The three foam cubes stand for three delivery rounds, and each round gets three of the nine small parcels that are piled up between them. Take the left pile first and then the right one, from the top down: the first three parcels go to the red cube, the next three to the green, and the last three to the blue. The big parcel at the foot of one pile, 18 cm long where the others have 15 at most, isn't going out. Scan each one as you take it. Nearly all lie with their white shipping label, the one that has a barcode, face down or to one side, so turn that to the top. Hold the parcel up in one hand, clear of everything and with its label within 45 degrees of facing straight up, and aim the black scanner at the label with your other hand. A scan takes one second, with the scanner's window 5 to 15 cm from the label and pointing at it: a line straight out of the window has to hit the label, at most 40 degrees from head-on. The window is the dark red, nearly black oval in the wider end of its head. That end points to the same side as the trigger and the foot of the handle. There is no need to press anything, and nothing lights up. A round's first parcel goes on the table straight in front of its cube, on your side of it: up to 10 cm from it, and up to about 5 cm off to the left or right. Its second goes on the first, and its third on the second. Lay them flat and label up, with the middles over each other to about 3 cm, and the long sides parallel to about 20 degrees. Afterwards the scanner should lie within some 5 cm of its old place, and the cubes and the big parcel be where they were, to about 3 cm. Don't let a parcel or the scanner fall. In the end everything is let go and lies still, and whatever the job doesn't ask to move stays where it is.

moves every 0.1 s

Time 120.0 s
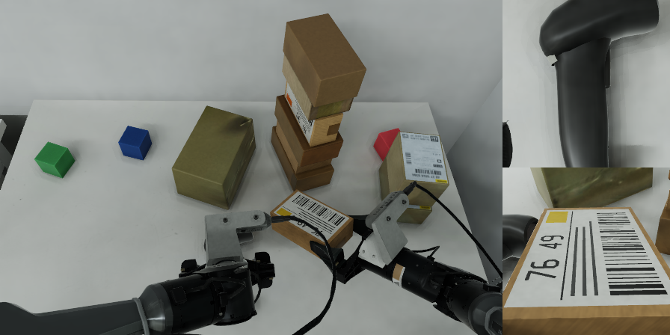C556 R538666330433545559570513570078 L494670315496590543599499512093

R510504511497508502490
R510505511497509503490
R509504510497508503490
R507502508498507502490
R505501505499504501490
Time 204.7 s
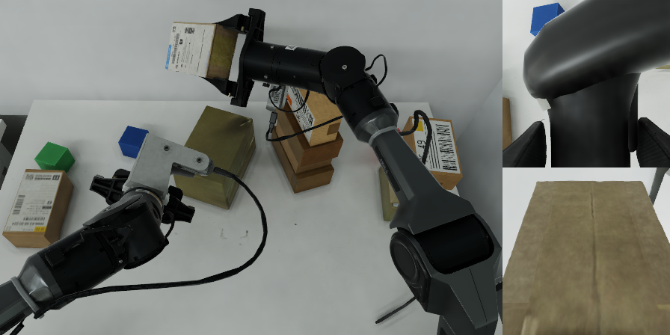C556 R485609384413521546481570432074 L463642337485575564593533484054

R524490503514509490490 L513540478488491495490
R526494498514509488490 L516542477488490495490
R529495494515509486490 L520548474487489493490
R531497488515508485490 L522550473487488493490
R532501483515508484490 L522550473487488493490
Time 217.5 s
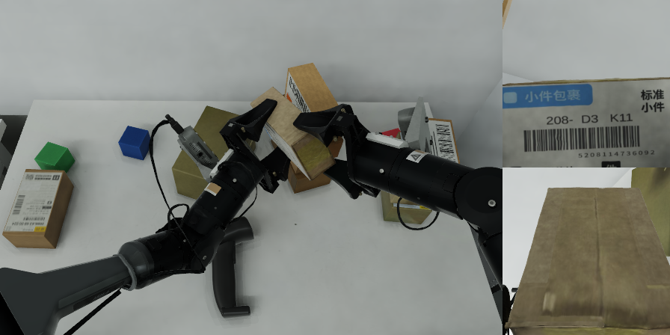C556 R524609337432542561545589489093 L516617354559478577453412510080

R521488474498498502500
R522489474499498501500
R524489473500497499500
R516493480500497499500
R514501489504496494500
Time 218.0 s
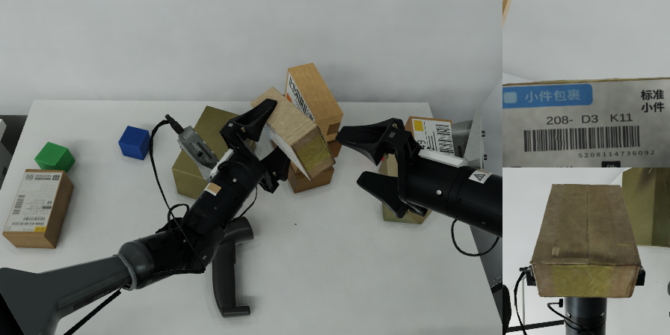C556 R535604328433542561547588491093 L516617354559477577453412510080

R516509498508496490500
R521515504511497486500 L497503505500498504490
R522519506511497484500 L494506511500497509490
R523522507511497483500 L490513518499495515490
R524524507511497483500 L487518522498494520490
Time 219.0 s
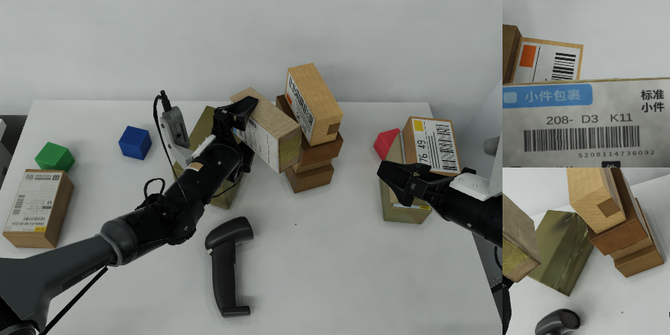C556 R558620331455550574585550517093 L505632367554507584493401513080

R529532502507498481500 L476515518497497524490
R527529500507497481500 L473514516497498524490
R526527499507497481500 L471514515496499524490
R524524498506496481500 L468513513495499523490
R523523497506496481500 L466513512495500524490
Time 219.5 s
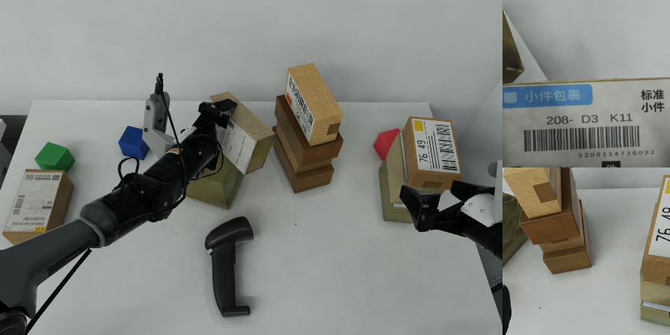C556 R571630331470553579596518524093 L492642373546531583525406521080

R519521496505495484500 L464512509495500524490
R515520495504495486500 L462512508495501523490
R506515496502495493500 L474505504496501516490
R499510498501496499500 L472504502495501514490
R495506500500498503500 L468505501494502516490
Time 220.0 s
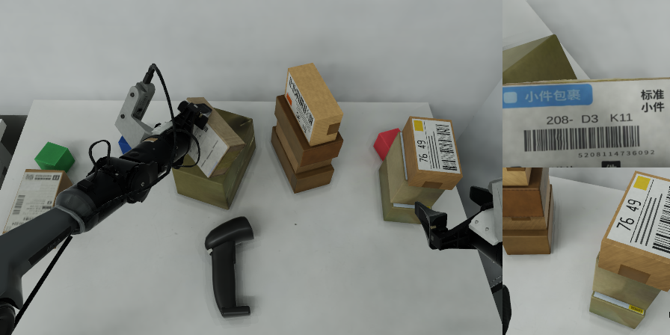C556 R578634329478554581596497528093 L478648376536548580550418527080

R493505500499498505500 L473503500495502513490
R493505500499498506500 L469504499494503514490
R492506500498498506500 L466504497494503514490
R493506500498498505500 L469503496494503513490
R494505500498498504500 L467503494493504512490
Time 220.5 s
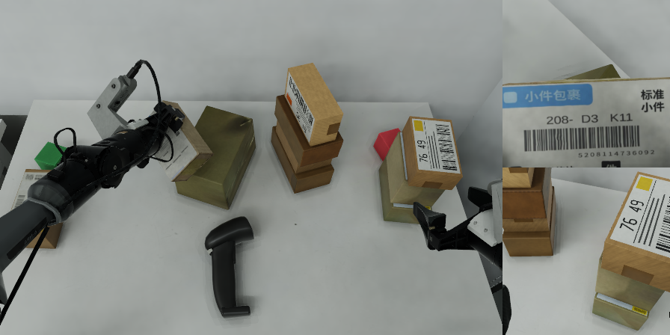C556 R577634329477553582596498528093 L464651376527560575567432531080

R495504500499498503500 L465503492492505513490
R497502500 L465503491492505513490
R498501500 L465503489492506513490
L464505488491507513490
L467505488492507512490
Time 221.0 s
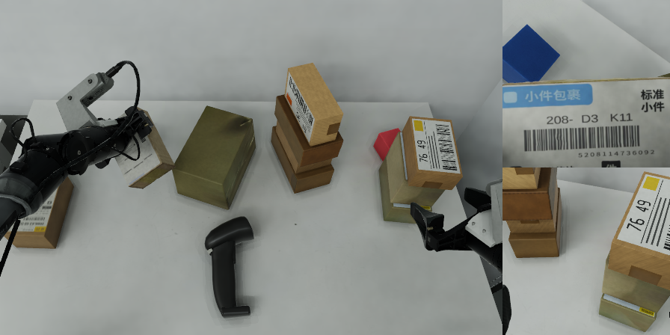C556 R576635329475553581596500529093 L447653374518571568581450531080

L467506488491508512490
L466508488491509512490
L470508488491508511490
L469509487490509511490
L468511486490510511490
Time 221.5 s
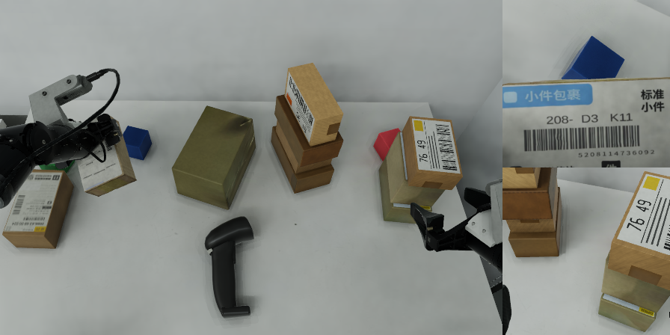C556 R576635329475553581596500529093 L433655371511578562590466527080

L469512487490510511490
L468515487489510510490
L467517487488511510490
L470518487488510509490
L471518485488511508490
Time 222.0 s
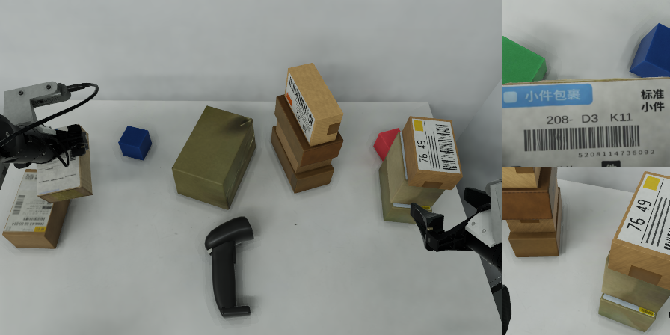C556 R576635329475553581596500529093 L415658368503584554598487516080

L474518484488511507490
L476517484489510506490
L483515485490509504490
L488513486490507501490
L492511486490506500490
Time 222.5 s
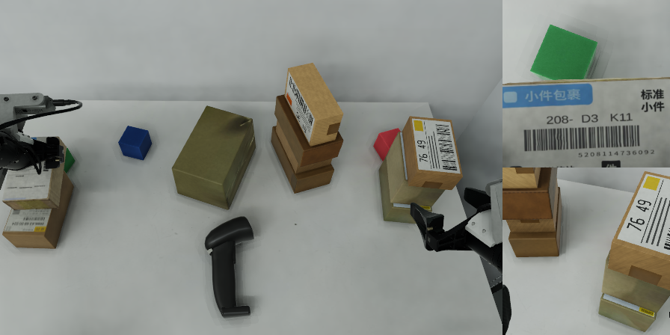C556 R576635329475553581596500529093 L403661365498588548600499506080

L495511486491505499490
L498510487492505498490
L500510488492504498490
L501511488492504497490
L501510488492503497490
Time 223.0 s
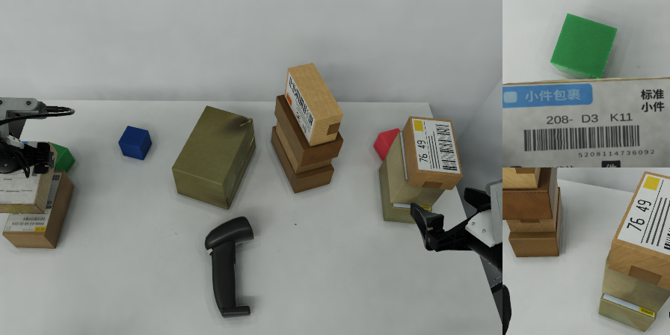C556 R576635329475553581596500529093 L399662364497589545600503502080

L500510488492503497490
L503509489492503496490
L506509490493502496490
L508508491493502495490
L509508491494501495490
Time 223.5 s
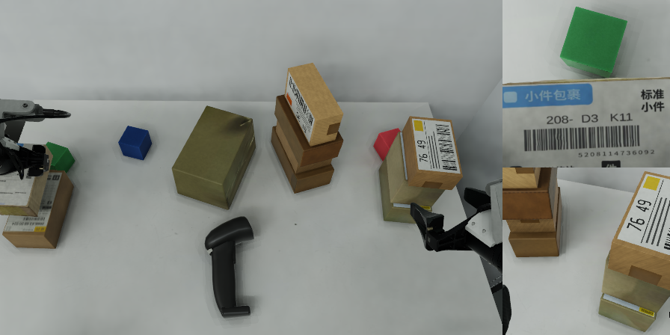C556 R576635329475553581596500529093 L397663363496590544600505500080

L509508491494501495490
L509508491494501495490
L509507492494501495490
L507505495496500496490
L505502497498500497490
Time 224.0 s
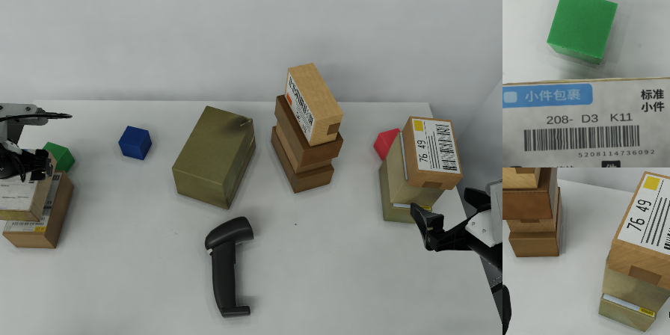C556 R576635329475553581596500529093 L399664361499592539600501498080

L502500499
hold
hold
hold
hold
R494494508497498502500 L501508499
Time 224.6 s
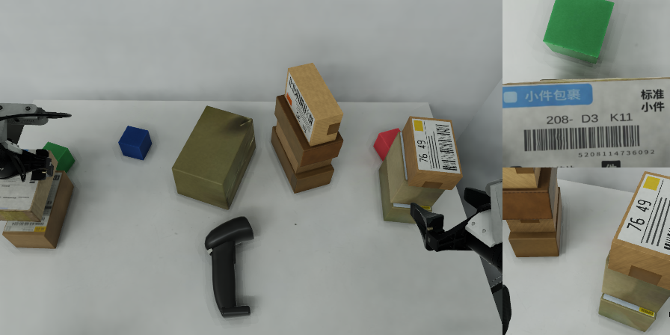C556 R576635329475553581596500530093 L399664361500592539600500498080

R487489517494495503500 L501516499
R479483525492494504500 L501519498
R476481528491494503500 L500518498
R478481529492495502500 L500514499
R478483530493497499500 L500511499
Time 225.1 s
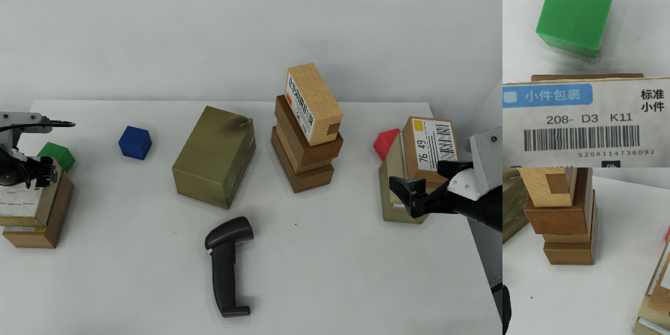C556 R566630339462561570591512539093 L399670360501592539600500498080

R477485531493498496500 L500510499
R477485533494500495500 L500510499
R487487524497502495500 L500508499
R488487525499503493485 L500506499
R484486529500503492485 L500506499
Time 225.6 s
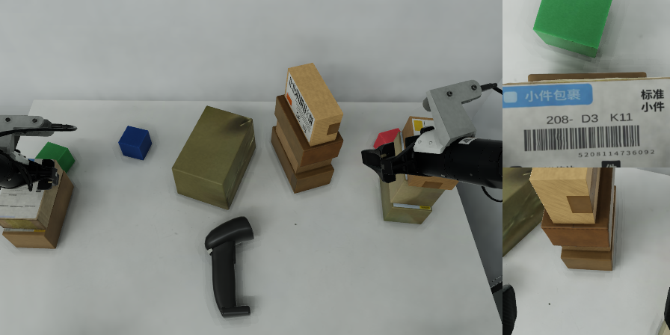C556 R556629350461571558590515541083 L399671360501592539600500498080

R479484534500503490492 L500506498499499500490
R478483535501505490500 L500506498499499500515
R478483535502506490500 L500506499499499500515
R478482533502506490500 L500506498499499500513
R477481533504507491500 L500503498
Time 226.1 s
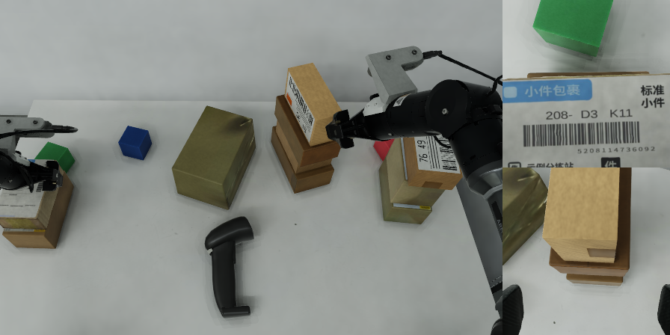C556 R543631363470581550592510538079 L399672360501592539600500499093

R477478533506508491500 L500500497
R486476525509508492500 L500499498
R497474516511506494500 L500490494
R505471508512504496500 L500481490
R509469506513502497500 L500472486
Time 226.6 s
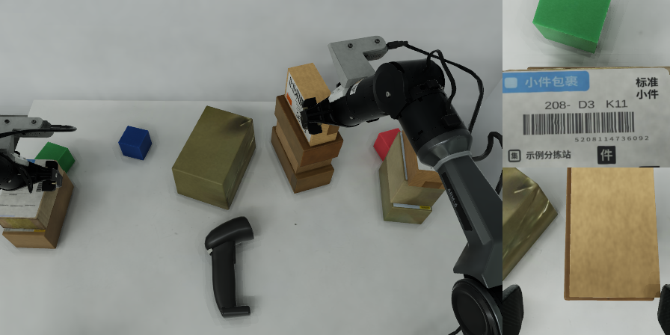C556 R535633369477585548594507532079 L400670358501592538600499500093

R509468505513501497500 L499469485
R509468506513501496500 L498470487
R509468506513501496500 L498474490
R507470505512501497500 L498481493
R505476503509501498500 L499484495
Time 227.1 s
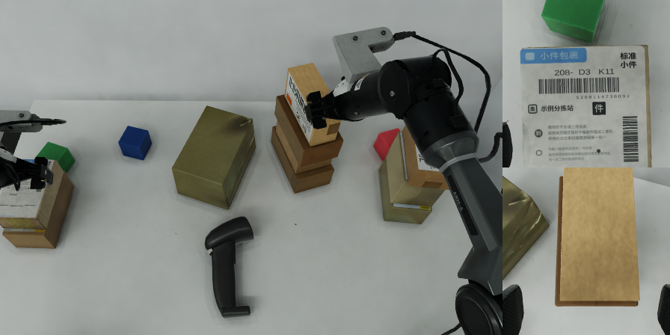C556 R537629370480583553595503532079 L400662355501592538600499500093

R502486502506501499500 L499484497
R501494501 L498484498
L498484498
L498485497
R500502500 L498485497
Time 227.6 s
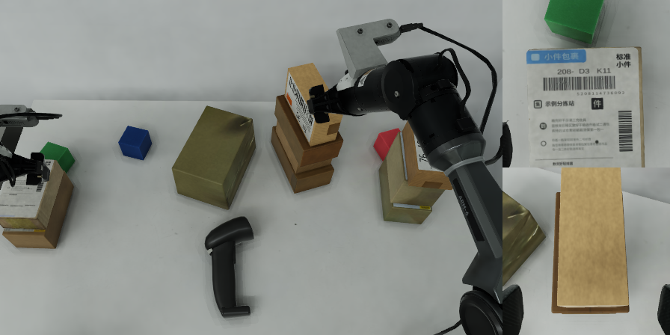C556 R537625370480580557595501531079 L400658354501592538600499499093

R500502500 L498486497
R500502500 L498489498
L498492498
L499493498
L499494499
L498494499
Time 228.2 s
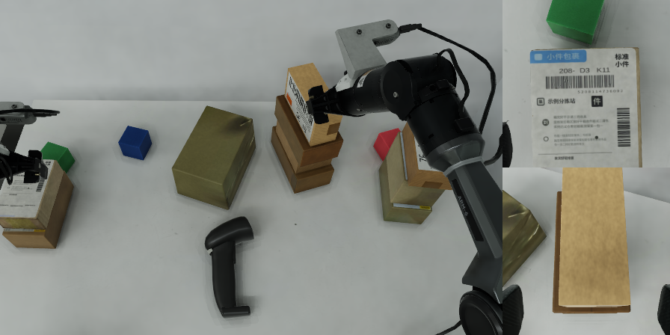C556 R537625370480580557595501531079 L400656354501592538600499500093

L499494499
L499495499
L499497499
hold
hold
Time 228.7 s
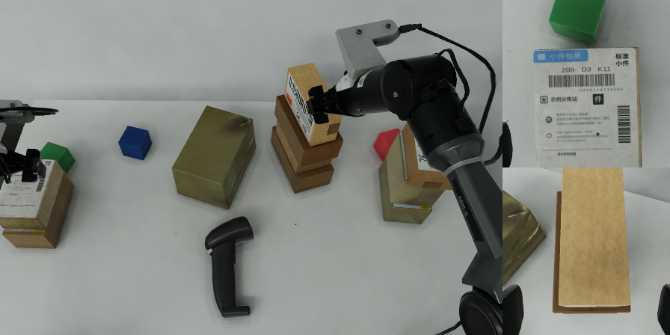C556 R537625370480580557595501531079 L399655354500592538600500499093

hold
R500508508
R501516516501501501500
R497525522
R494533526
R494531524
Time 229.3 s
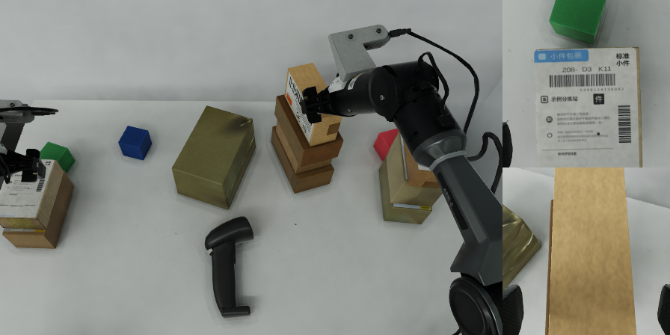C556 R536633377481579558595501531079 L399655354500592538600500499093

R494527521500499500500
R495520517
R495515514
R495511511 L515500501501504496500
R495508509 L529501501501506492500
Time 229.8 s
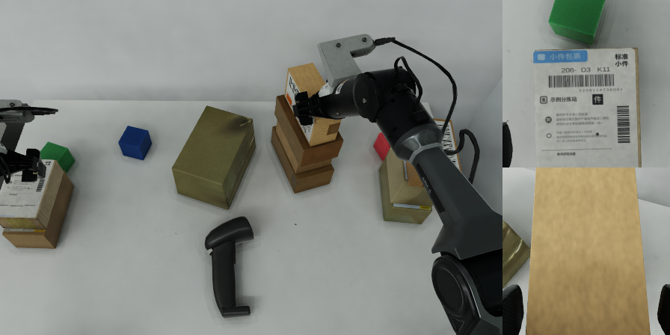C556 R535641382481580558595500531079 L400654354502592539600499499093

R496502506 L542501500502509488500
R496498504 L551503499501510485500
R497495502 L550503498501509485500
R497494502502499502460 L551503497501509485500
R497495502502499502460 L552503496500509484500
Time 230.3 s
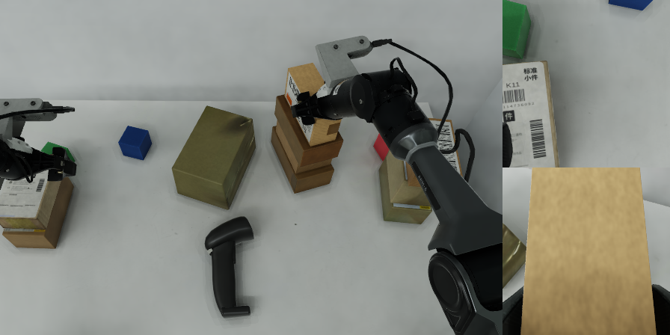C556 R534643383481579558595500531058 L416654354520589541598483489093

R497495501501499501460 L554503496500510483500
R499496501501500501460 L555503495499510482500
R500496501501500501460 L556503493499510482500
R500497500501500501460 L556503493498510482500
R500497500 L557503491497510481500
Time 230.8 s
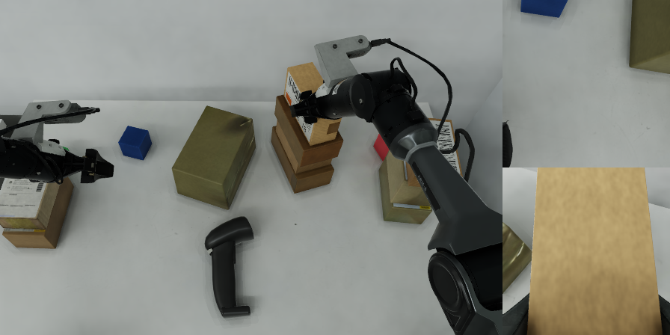C556 R534643383480579558595501532052 L432654354539583539592467479093

R501497501 L557502490497509481500
R501497501 L557503489496509481500
R502491500 L557501488496509480500
R502484500 L556499487496509480500
R503479499500501499490 L556498486496509479500
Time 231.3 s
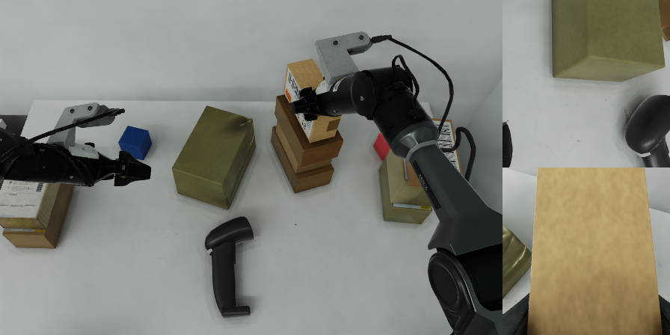C556 R533641384480578559595501532052 L451652352558574535581450470093

R501476495501500499490 L554494484496509479500
R498475491502500498490 L554490483497509479500
R497474489503499498490 L553487482497509479500
R491472482508497497490 L552482480497509479500
R486471476512496496490 L551478478497509478500
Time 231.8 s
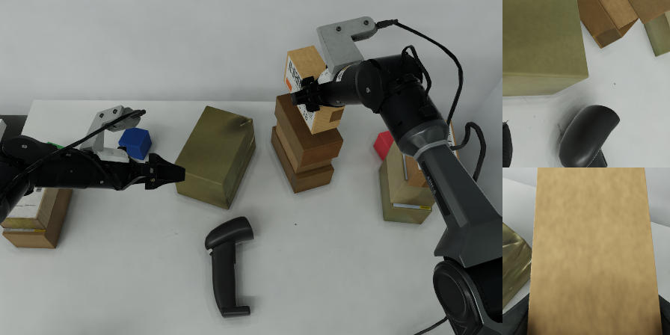C556 R533632382480577561594499533052 L468649349574560531568436463093

R483473474515495496490 L549476477498509478500
R481478476518494497490 L547472475498509478500
R480482479520493499490 L546469473499509477500
R486488487516495499490 L535474477498507481500
R485492494517495502490 L524482483498506486500
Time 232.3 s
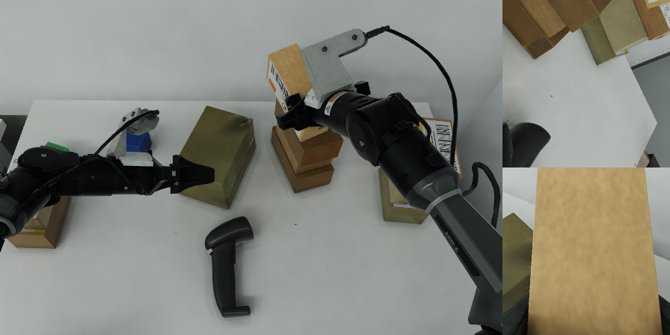C556 R525624371475563574591489540052 L483641344586544527551425458093

R482496499520494505490 L515488487497505490500
R478501501522492508490 L512491488497505491500
R475504503522491511490 L511492488497505491500
R477508500521489512490 L511492488497505492500
R480510496520488512490 L511492488497505492500
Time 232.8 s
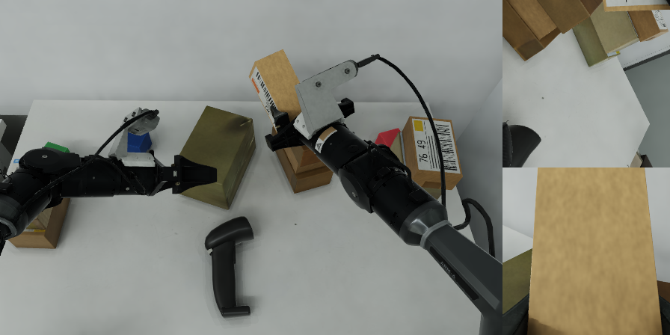C556 R519628370463541584589488545052 L484640343587542526549423458093

R482515484517484510490 L509493491497504493500
R485519476516480506490 L506496494498502495500
R490513481511485504490 L503498497499501497500
R492513477507485502490 L502500499
R494516474504485500490
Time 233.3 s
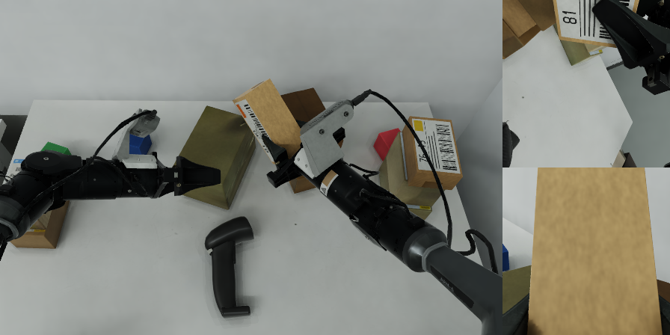C556 R515636363445523580579485559052 L486638341590536523543420458093

R495520472502485499490
R495524469500485499490
R495524469498486499490
R496522470497487500490
R497519476496490501490
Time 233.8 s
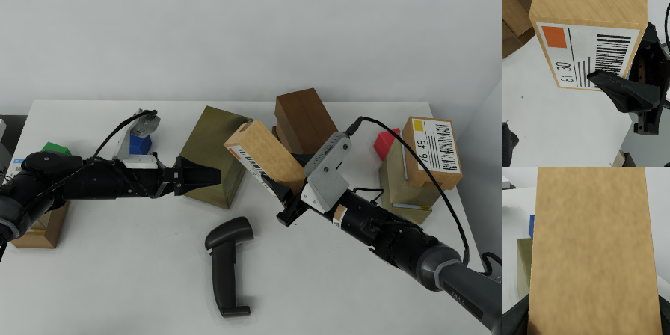C556 R514644350431526567565481574052 L487638340590536523543420458093

R498516480496492501490
R498514484496494502490
R498512486495495502490
R499511489495496502490
R500510491495497502490
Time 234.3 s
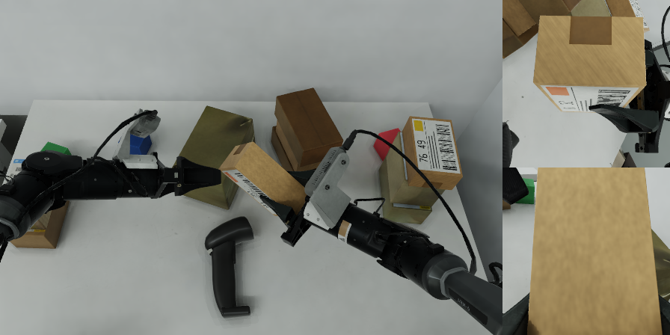C556 R513648343424528559556481581052 L487638340590536523543420458093

R500510493495498503490
R500510493495498503490
R500511493495498502490
R500511494495499502490
R500509496496500502490
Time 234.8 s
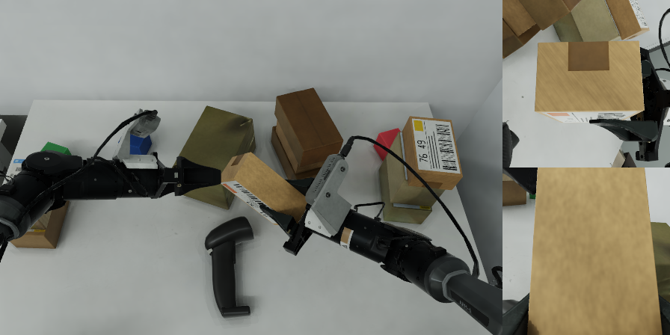C556 R513650339422530555552482584052 L487638340590536523543420458093

R501507499496501503490
R501506500496501503490
R501506501496501503490
R501506501496501503490
R501506501496502503490
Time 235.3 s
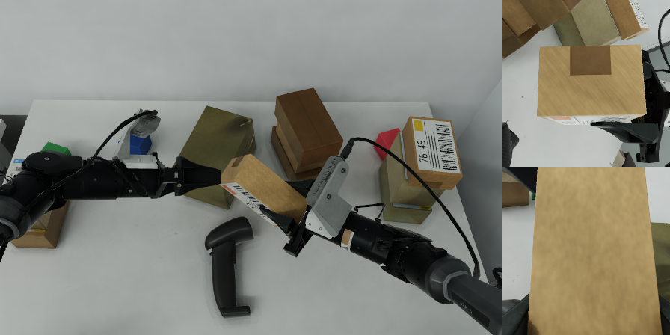C556 R512650339421529554551483584052 L487638340590536522543420458093

R501506502496502502490
R501506502497501502490
R500504502
R500503502
hold
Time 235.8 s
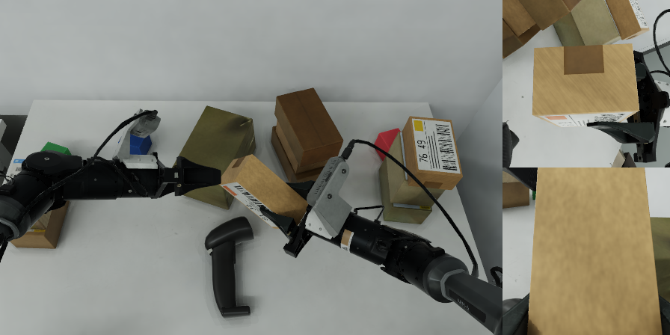C556 R513652339421529554552486584052 L487638340590536522543420458093

hold
hold
hold
L508506503
L517511505499499499500
L526513508
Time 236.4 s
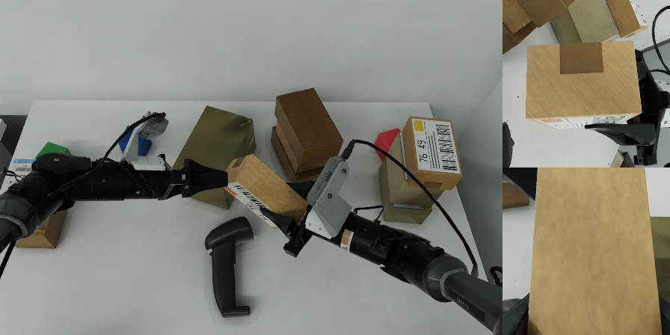C556 R513652339421529554553486584052 L489639340591536521542419458093

L527511510501498500500
L524508510
L520504510
L516501509
L514499507
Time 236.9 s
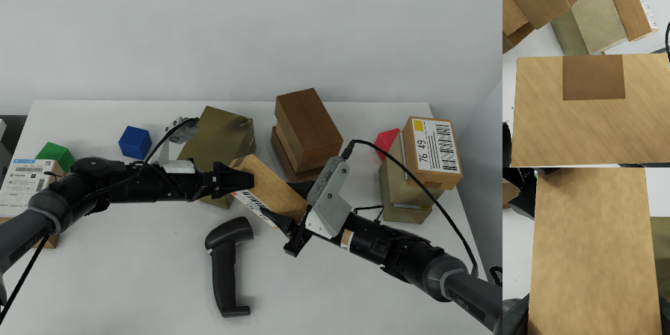C556 R513652339421529554553486584052 L499645343591536522542419460093

L511498506
L509497505
L508497505
L507497505
L507497504
